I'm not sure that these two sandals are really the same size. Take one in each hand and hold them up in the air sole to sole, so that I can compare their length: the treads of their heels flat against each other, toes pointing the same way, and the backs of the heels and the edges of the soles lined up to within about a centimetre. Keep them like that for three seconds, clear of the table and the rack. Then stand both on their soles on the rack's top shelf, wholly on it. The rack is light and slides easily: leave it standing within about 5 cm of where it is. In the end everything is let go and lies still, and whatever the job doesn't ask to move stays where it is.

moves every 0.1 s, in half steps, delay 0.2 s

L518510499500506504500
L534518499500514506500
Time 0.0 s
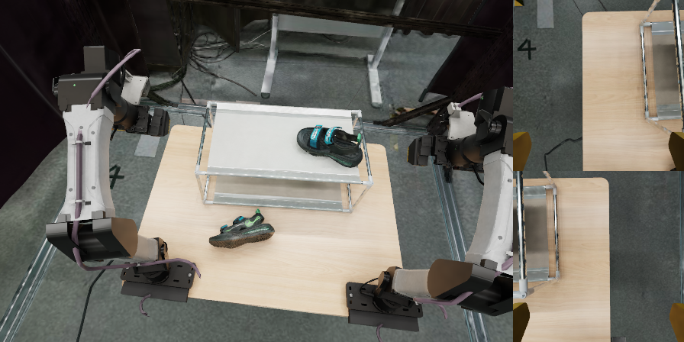C558 R614647354507589545599498489094 L438648376504589546599502488094

L555526488501522510500
L564524475505524512500
L554516474507520511500
L548514468505518508500
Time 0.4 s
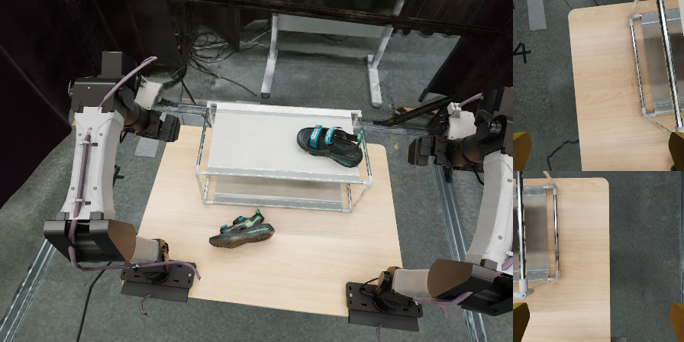C558 R614647354507589545599498489094 L446653375506590544597504477094

L549520464503518508500
L553522462502520506500
L555522455502522504500
L552524454502522502500
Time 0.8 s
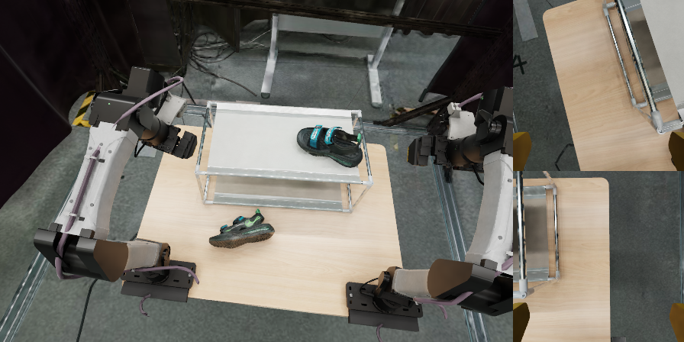C558 R614647354507589545599498489094 L456657369509590543592509463094

L549524456500520500500
L548524452498520498500
L550526450496522498500
L548524450496522496500
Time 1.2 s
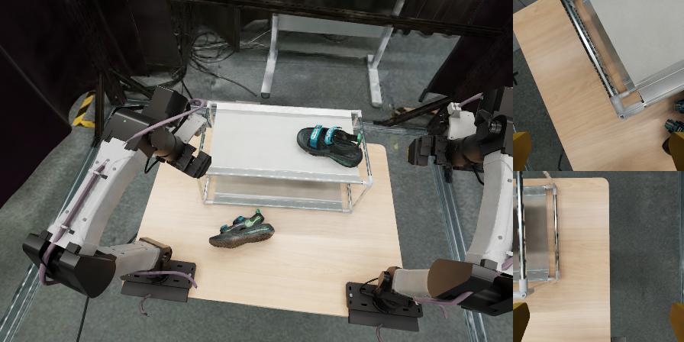C558 R614647354507589545599498489094 L466662361513591540585510448094

L546526448494522495500
L548526444491524493500
L549526440489526493500
L549528436489528493500
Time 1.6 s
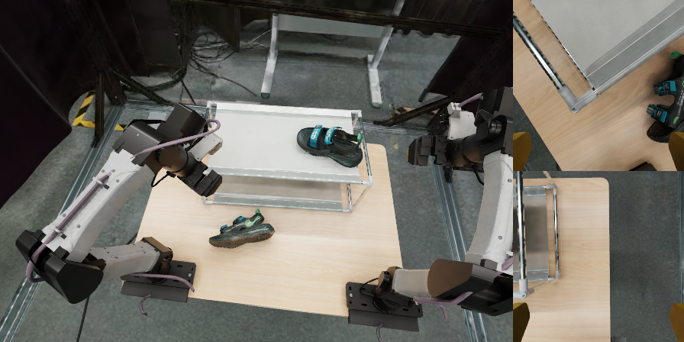C558 R614647354507589545599498489094 L474667352518593533576508435094

L549530432488530495500
L539526441490524495500
L538528443488524497500
L539534439486528499500
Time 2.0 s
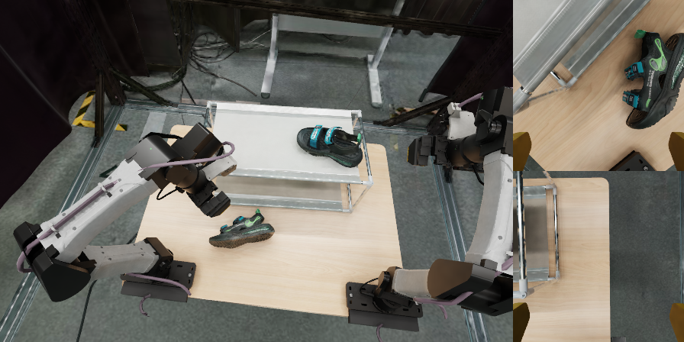C558 R614647354507589545599498489094 L481673341523594524563504422094

L534530445486524501500
L540534447486528503500
L548540448488532505500
L540538455488528505500
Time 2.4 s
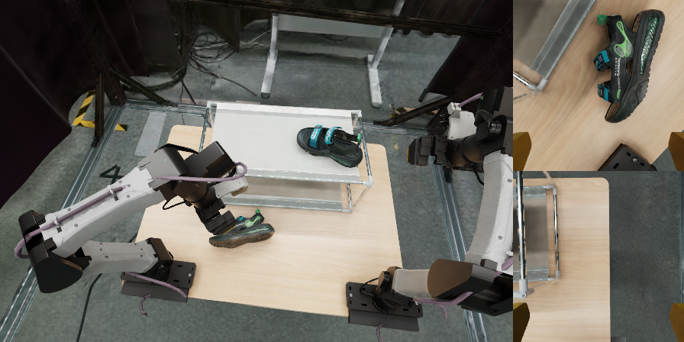C558 R614647354507589545599498489094 L486678332524596515549501413094

L545530488498522504500
L556522518508518503500
L554520526512518503500
L544518529514516503500
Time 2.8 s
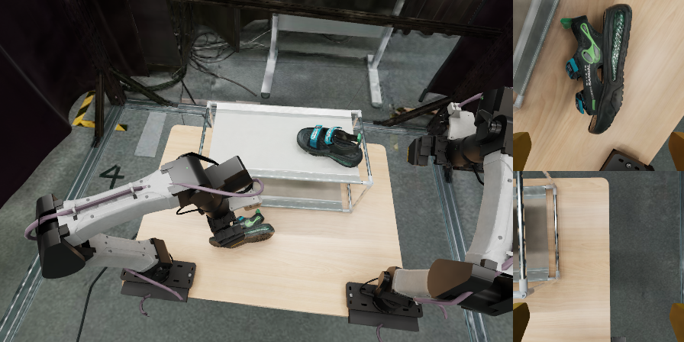C558 R614647354507589545599498489094 L494684327523597508537499407094

L538510529516514501500
L532510527514512503500
L524506520512510501500
L519504509508510501500
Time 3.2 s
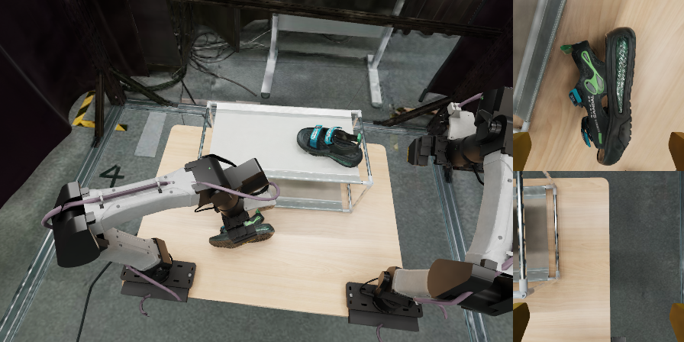C558 R614647354507589545599498489094 L500689331521597512530505405094

L514506499506510502500
L511510493504510502500
L507512491504510502500
L504512494502508504500
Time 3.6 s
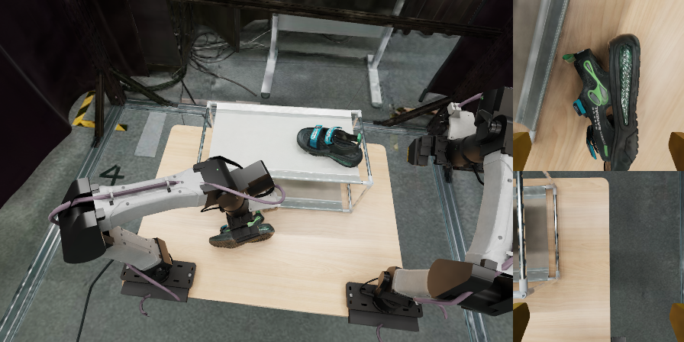C558 R614647354507589545599498489094 L503690332521597514526508404094

L502508496502506504500
L502506500
L502496500502502498500
L504490500500500496500
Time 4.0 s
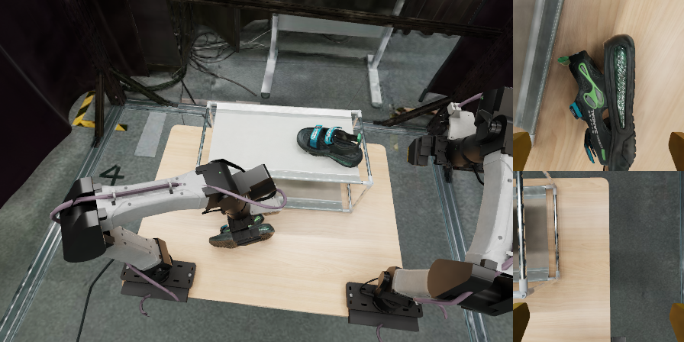C558 R614647354507589545599498489094 L503691331520597514524509403094

L504490500
L504490500
L504490500
L504490500
L504490500
L504490500
L504490500
L504492502
L504494502
L502496502
L502496500
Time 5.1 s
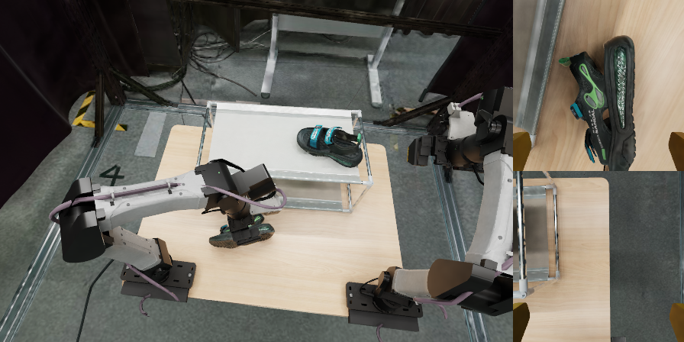C558 R614647354507589545599498489094 L503691331521597514524509403094

L502496500
L502496500
L502496500
L502496502
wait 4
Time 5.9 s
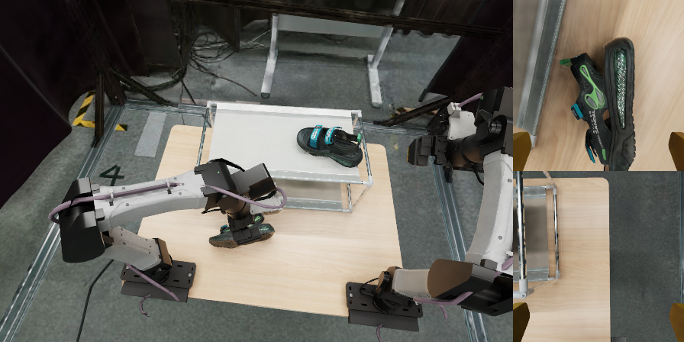C558 R614647354507589545599498489094 L504690331522597515524509403094

L506524500494500498500
L510548497490498497500
L512576497486496497500
L500602494480496504500
L496604494483496507500
L496596494485496509500
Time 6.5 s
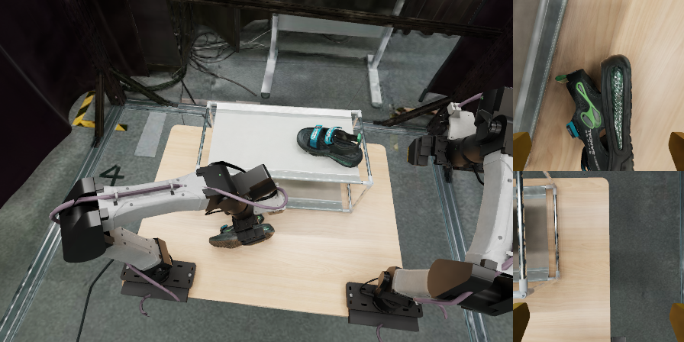C558 R614647354507589545599498489094 L508694332528595513524506403094

L491570493489498509500
L490562495491498509500
L492560495493498507500
L488554495495496508500
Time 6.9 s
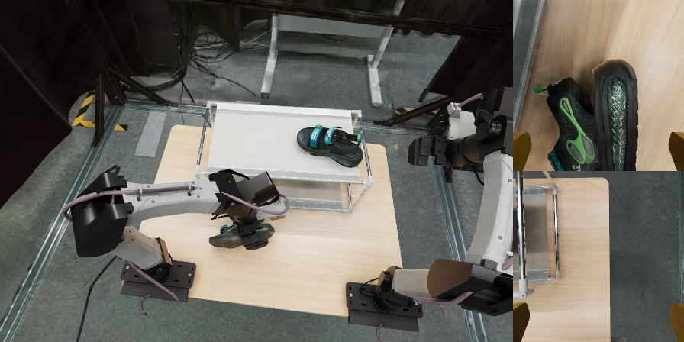C558 R614647354507589545599498489094 L510704332528596509524502403094

L483556493493496511500
L488552495495498508500
L487550493495498508500
L483548491495498508500
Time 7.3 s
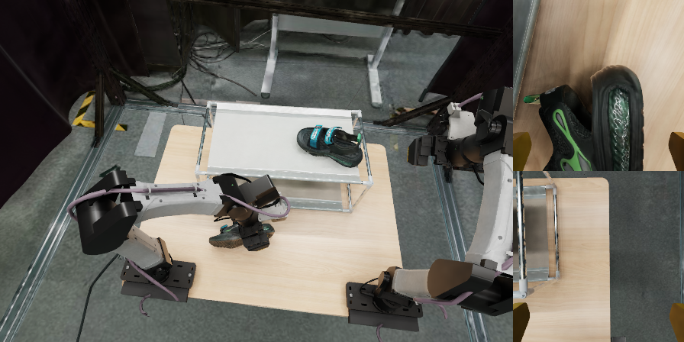C558 R614647354507589545599498489094 L511708332528595509524502403094

L485546491495498508500
L483544491495498508500
L484534495497498510500
L486522501499498508500
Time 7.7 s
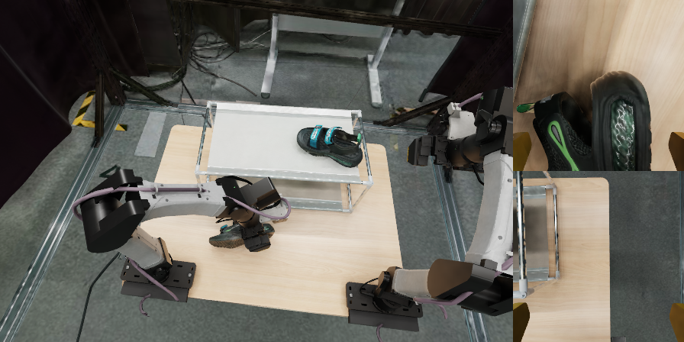C558 R614647354507589545599498489094 L512711332529595509524502403094

L486520501499498508460
L488520499499498508460
L488520497498498506460
L483526491495498508460
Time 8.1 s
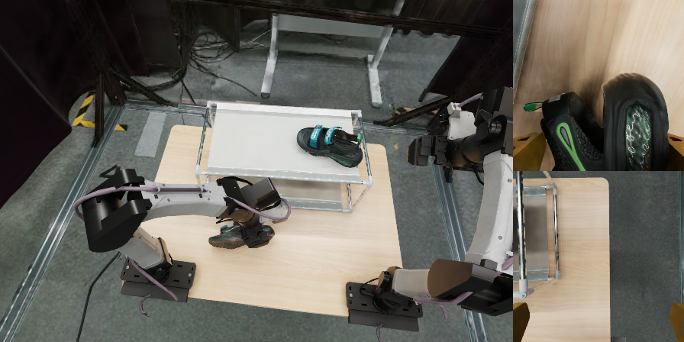C558 R614647354507589545599498489094 L512711333529595511525504403061

L477530488493498511460
L475530486493498511460
L470538480489498513464
L470540480489498513465
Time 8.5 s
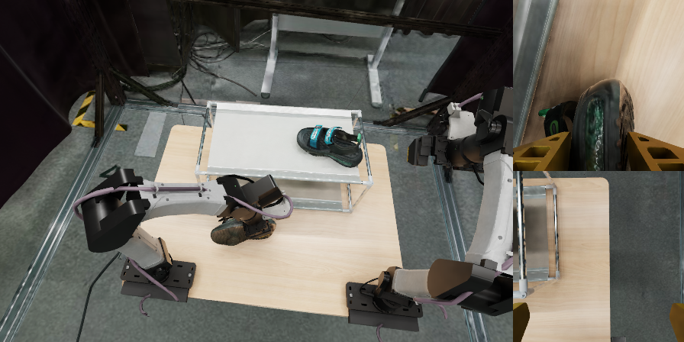C558 R614647354507589545599498489094 L514709335532594514525506403036

L470540480489498513465
L470540478487498513466
L470540480487498513490
L470540480489498513490
L470540478489498513490
L470540478489498513490
L470540480487498513490
L468540480487496513490
L470540480489498513490
L470540480489498513490
L470540478487498513490
L470540478487498513490
L470540480489498513490
L470540480489498513490
L470540478489498513490
L500500500500500500490
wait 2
L498504498
L498504498
L496502498498500502540
L496504498498500502540
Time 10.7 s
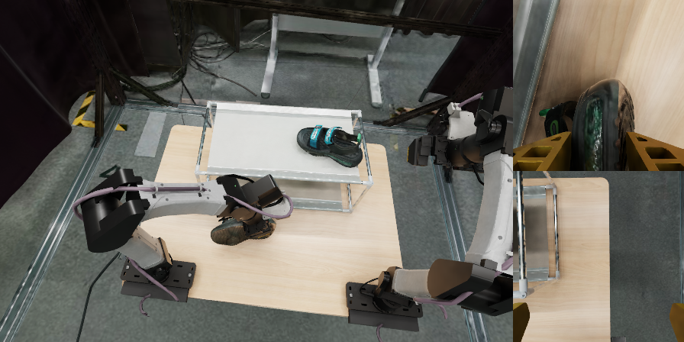C558 R614647354507589545599498489094 L514709335531594514525506403035

L496506496498500502540
L498506498500500500521
L498506498500500500515
L498506498500500500505
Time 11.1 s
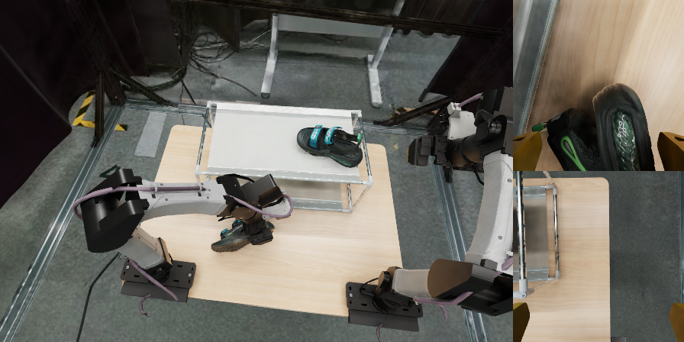C558 R614647354507589545599498489094 L514709335531594514525506403083

L496506498
L496506498
L496506498
L496506498
L496506498
L496508498
L494508498
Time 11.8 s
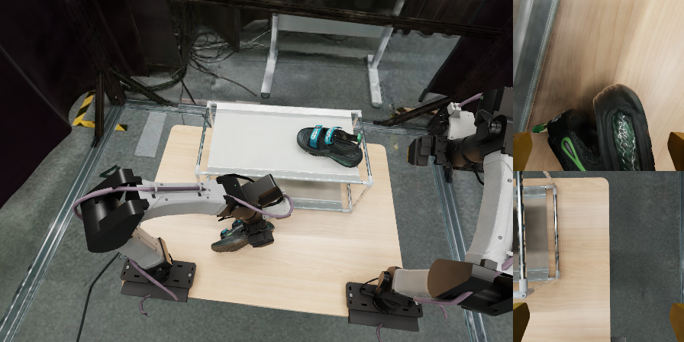C558 R614647354507589545599498489094 L514708335532594514525506403092

L494508498
L496506498
L496506496
L496506498
L496506498
L496508498
L496506498
L496506498
L496506498
L488510497499494510500
L482512495499490516500
L469512492500480524500
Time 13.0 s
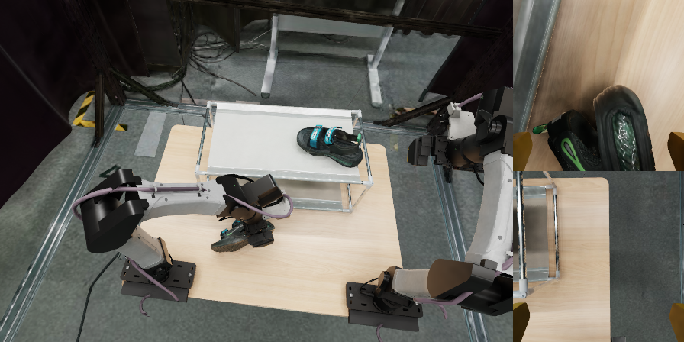C558 R614647354507589545599498489094 L514709335532594514525506403092

L469508492502476528500
L478522500504476524500
L487536509505480516500
L489536511505484512500
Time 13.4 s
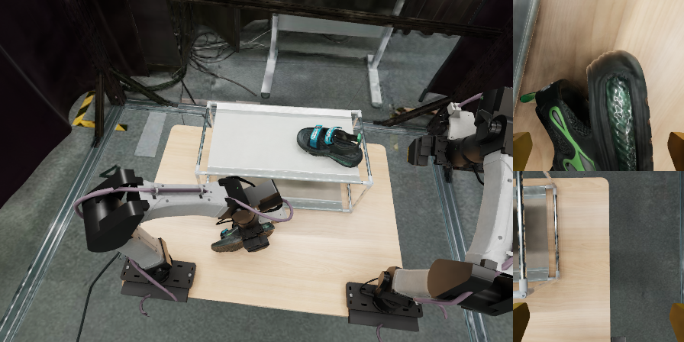C558 R614647354507589545599498489094 L508711332519597514530508405092

L491540511503490510500
L487544509501494510500
L485542507499496510500
L484538505499496510500
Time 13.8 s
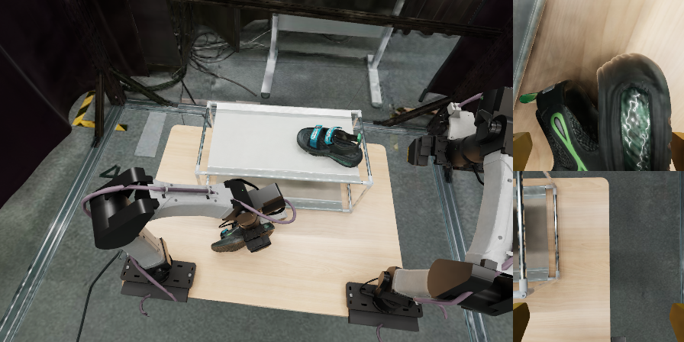C558 R614647354507589545599498489094 L509715334516597517536510407092

L487534507499496510500
L487534507499496510500
L490522503498498506500
L496512500
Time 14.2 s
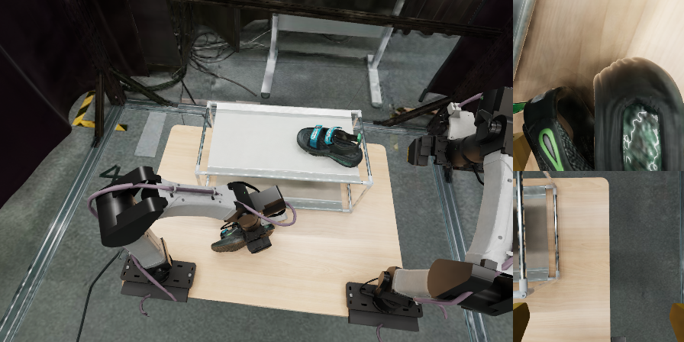C558 R614647354507589545599498489094 L509717334515597516535510407092

L496508500500498504460
L496508500500498504460
L496510500498498504460
L496510500498498504460
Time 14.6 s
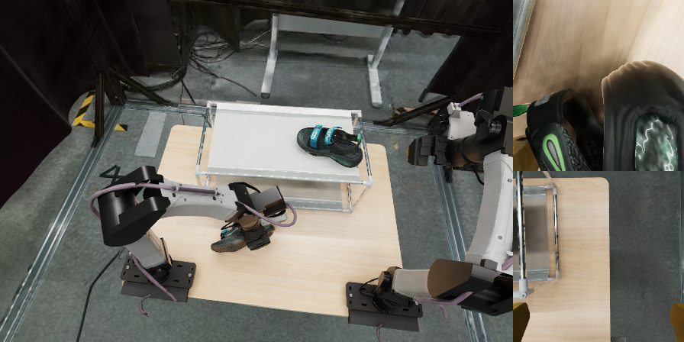C558 R614647354507589545599498489094 L509718334515597517536511407074

L496510500498498504460
L496510498
L496510500
L496510500
